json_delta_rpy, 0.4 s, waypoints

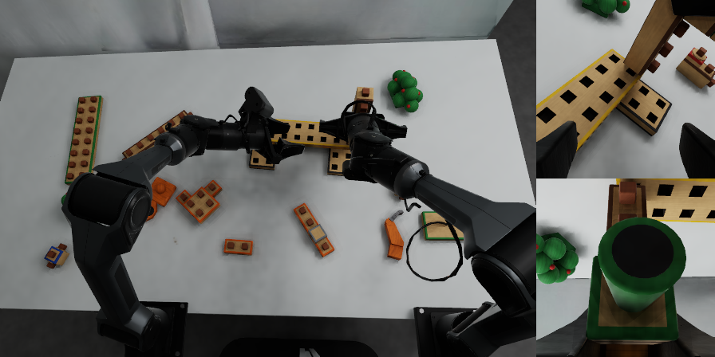R 412 -131 157, 71 -8 -70, 11 99 -1, 31. L 395 15 112, 18 -83 -52, -85 -40 35, 70. Camera -2 -2 869, 37 8 -93, 2 -100 -8

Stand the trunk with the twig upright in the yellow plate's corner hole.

{"right": {"position": {"x": 1.4, "y": 2.8, "z": -8.2}, "rotation": {"roll": 0.4, "pitch": 0.6, "yaw": 0.3}, "grip": 0.00}, "left": {"position": {"x": 0.0, "y": 0.1, "z": 0.0}, "grip": 0.70}}
